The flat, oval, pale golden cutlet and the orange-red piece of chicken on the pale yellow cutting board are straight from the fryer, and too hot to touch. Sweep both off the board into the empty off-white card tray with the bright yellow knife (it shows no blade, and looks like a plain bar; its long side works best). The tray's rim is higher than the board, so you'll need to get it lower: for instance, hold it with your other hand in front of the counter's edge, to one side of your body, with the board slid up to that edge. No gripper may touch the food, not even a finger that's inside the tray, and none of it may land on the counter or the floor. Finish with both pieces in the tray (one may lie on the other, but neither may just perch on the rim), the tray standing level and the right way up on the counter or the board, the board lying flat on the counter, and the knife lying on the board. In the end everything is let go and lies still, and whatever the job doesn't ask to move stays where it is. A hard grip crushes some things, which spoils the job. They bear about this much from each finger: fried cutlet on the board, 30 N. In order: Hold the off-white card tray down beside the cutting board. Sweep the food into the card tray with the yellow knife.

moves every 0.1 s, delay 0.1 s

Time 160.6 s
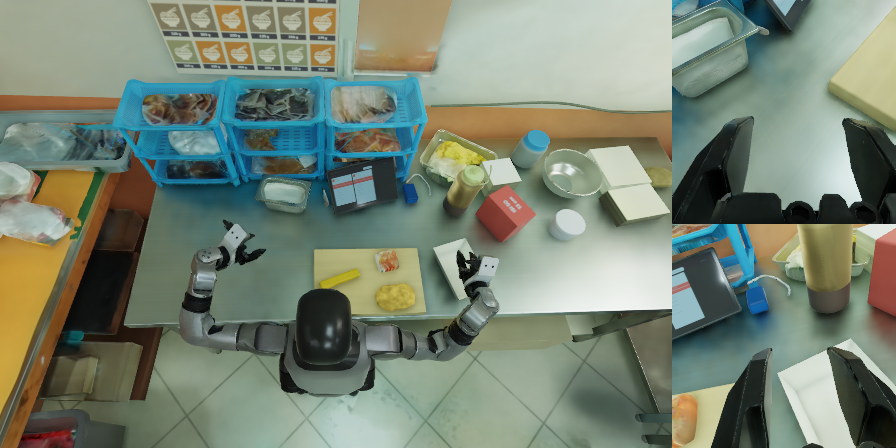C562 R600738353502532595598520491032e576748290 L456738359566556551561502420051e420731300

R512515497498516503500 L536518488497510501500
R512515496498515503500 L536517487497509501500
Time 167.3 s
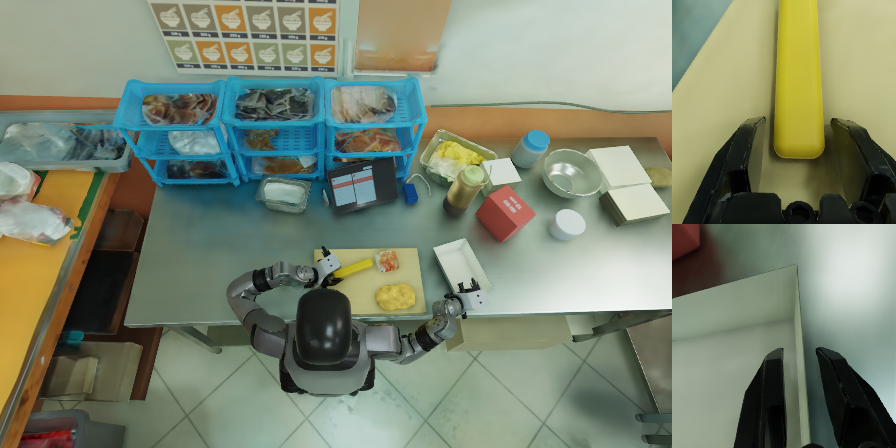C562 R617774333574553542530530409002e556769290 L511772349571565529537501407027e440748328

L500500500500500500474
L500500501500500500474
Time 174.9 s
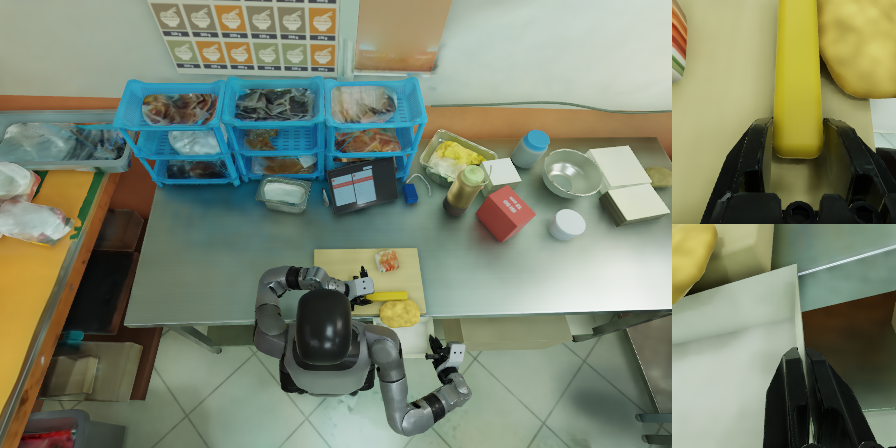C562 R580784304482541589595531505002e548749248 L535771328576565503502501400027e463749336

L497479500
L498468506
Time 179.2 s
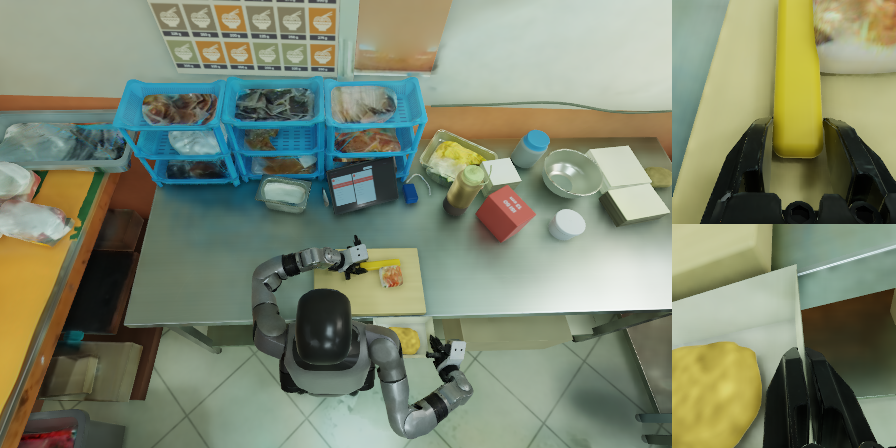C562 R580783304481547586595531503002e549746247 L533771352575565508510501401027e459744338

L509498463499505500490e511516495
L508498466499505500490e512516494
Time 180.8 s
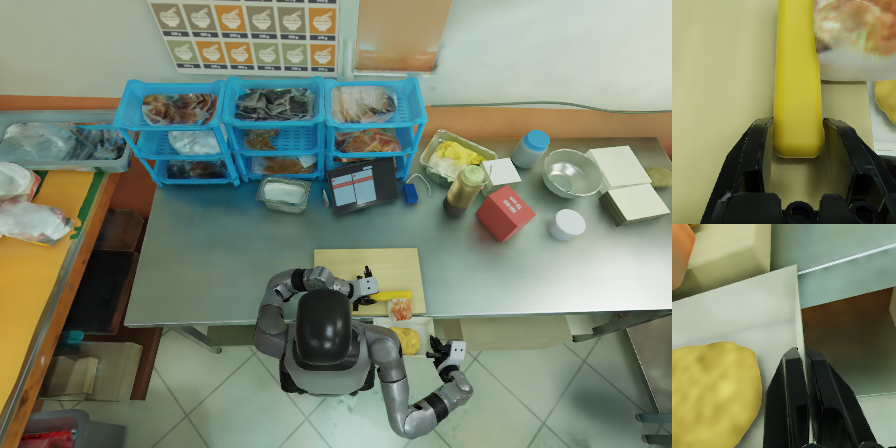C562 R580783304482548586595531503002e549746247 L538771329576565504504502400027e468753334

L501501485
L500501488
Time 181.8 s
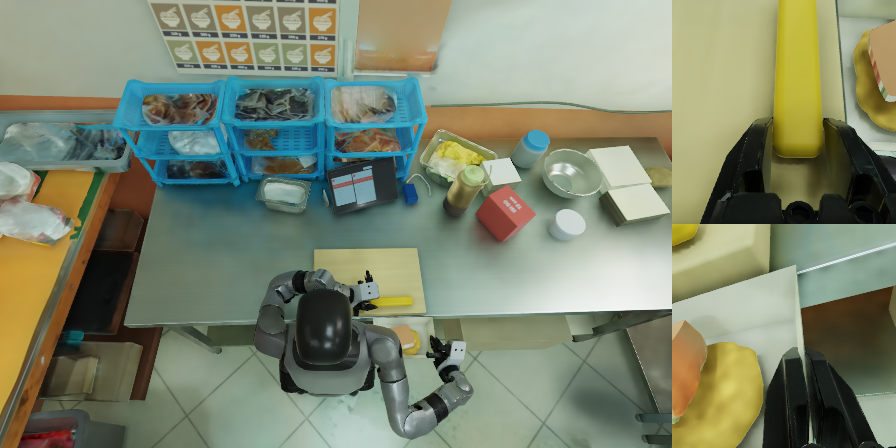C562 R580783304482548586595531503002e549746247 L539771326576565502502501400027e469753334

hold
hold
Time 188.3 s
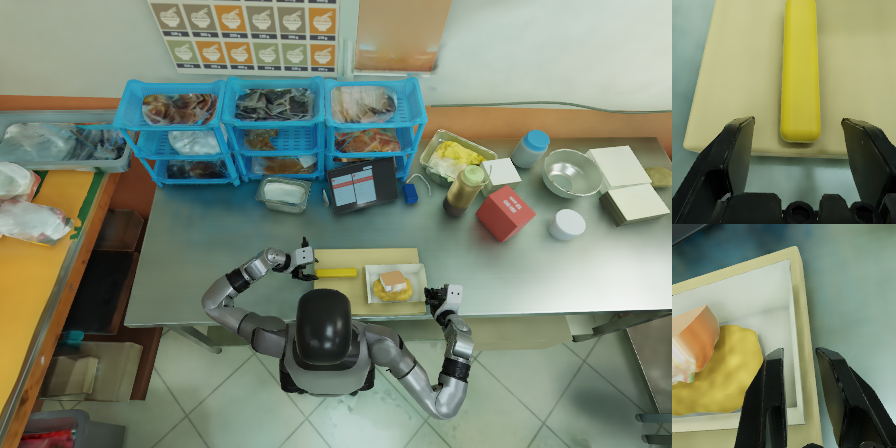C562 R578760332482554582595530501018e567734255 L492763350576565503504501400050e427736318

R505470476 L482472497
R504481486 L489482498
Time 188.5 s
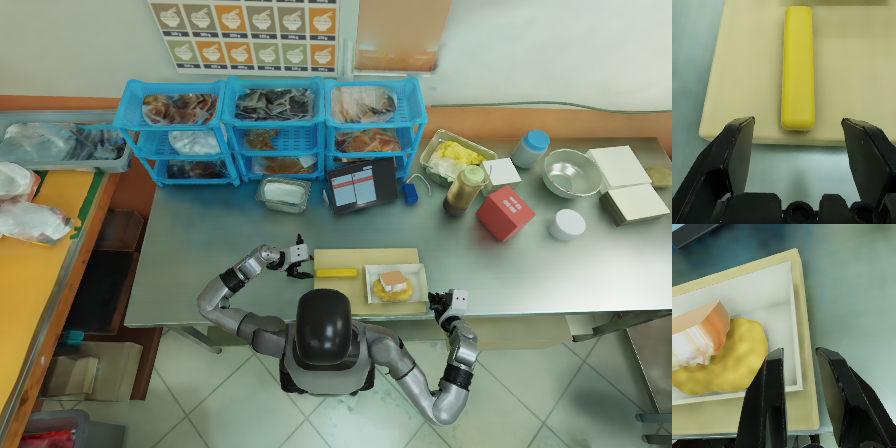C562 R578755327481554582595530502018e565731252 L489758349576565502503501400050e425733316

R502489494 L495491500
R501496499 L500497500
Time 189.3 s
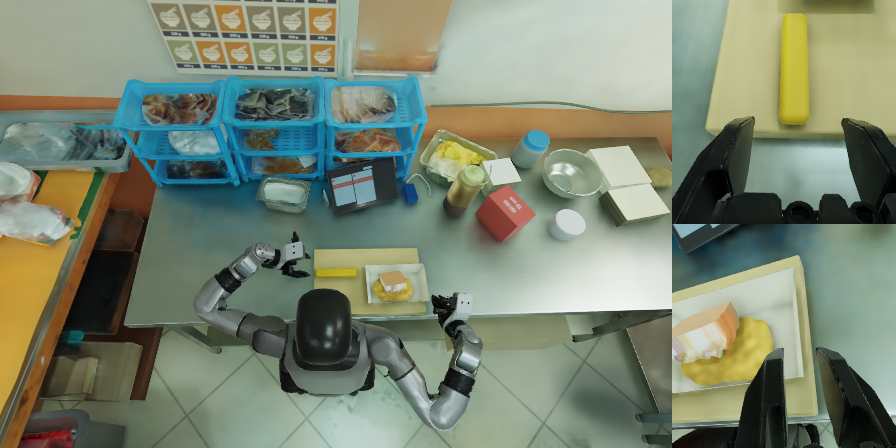C562 R579753326481552583595531502018e564730251 L488756349577564502503500400050e425732315

hold
hold
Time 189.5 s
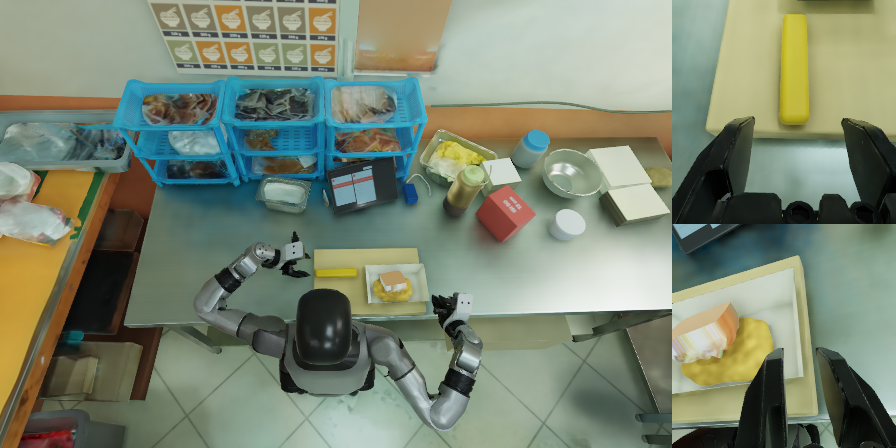C562 R579753326481552583595531502018e564730251 L488756349577564502503500400050e425732315

hold
hold
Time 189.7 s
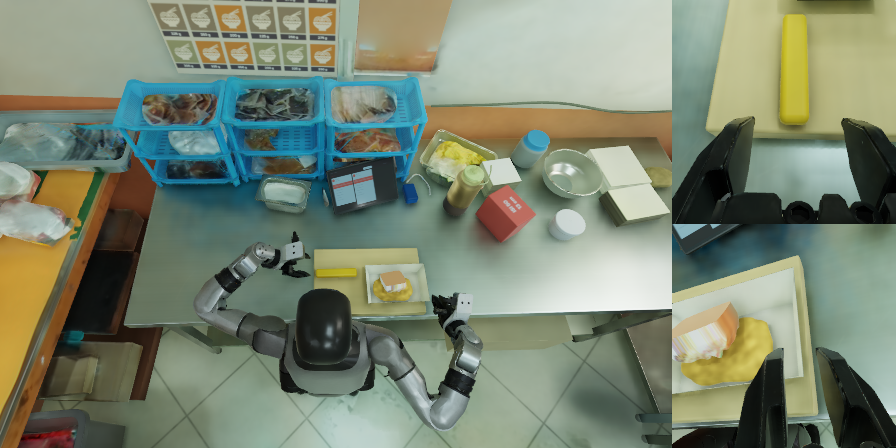C562 R579753326481552583595531502018e564730251 L488756349577564502503500400050e425732315

hold
hold
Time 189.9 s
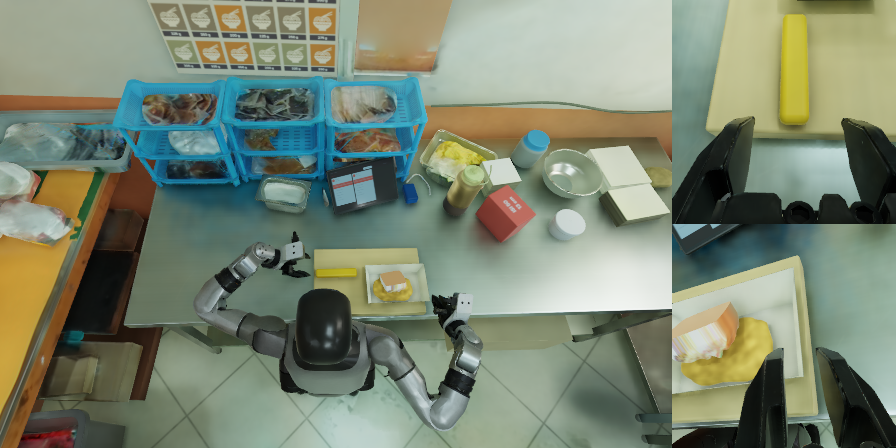C562 R579753326481552583595531502018e564730251 L488756349577564502503500400050e425732315

hold
hold
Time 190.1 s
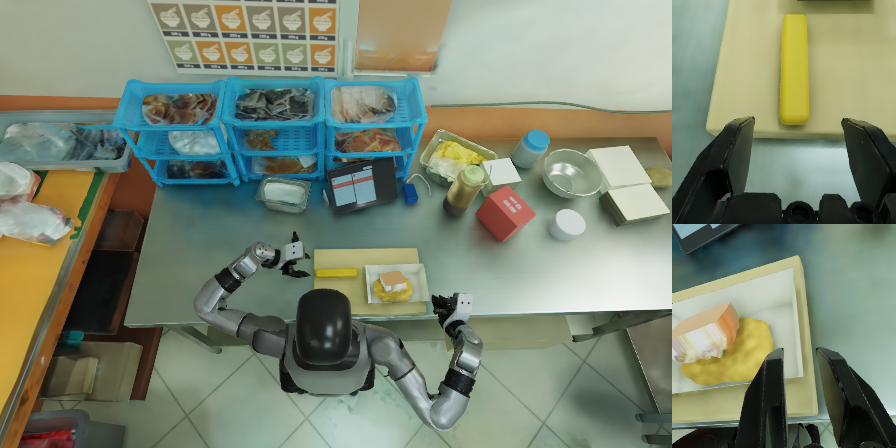C562 R579753326481552583595531502018e564730251 L488756349577564502503500400050e425732315

hold
hold
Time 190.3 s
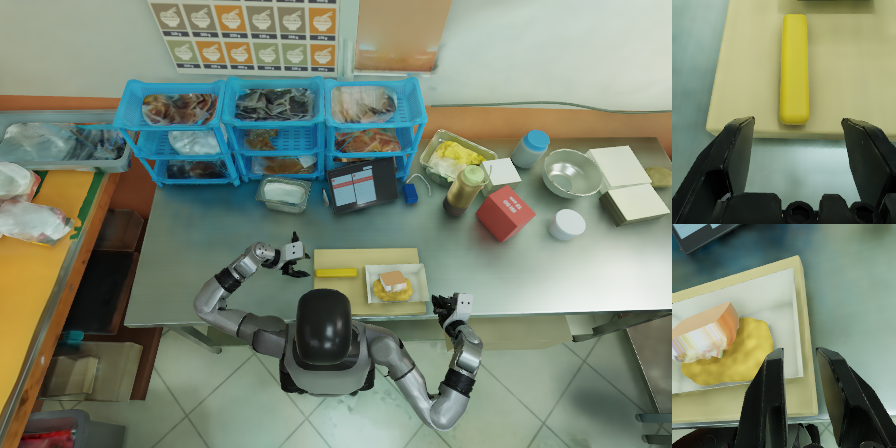C562 R579753326481552583595531502018e564730251 L488756349577564502503500400050e425732315

hold
hold
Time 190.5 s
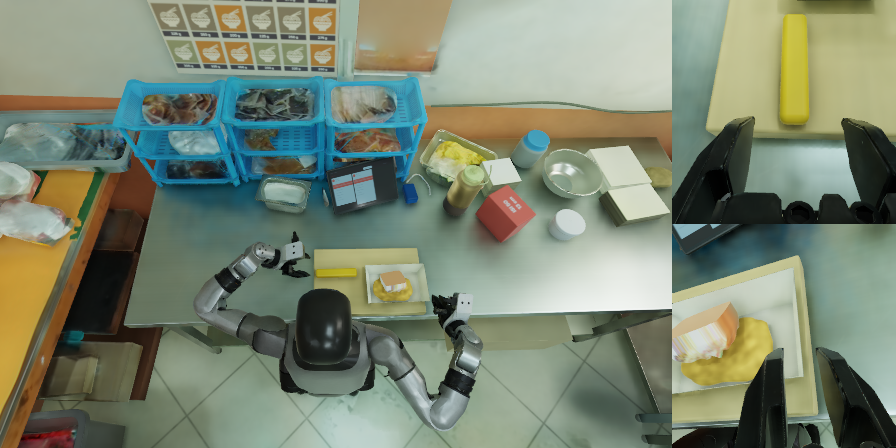C562 R579753326481552583595531502018e564730251 L488756349577564502503500400050e425732315

done
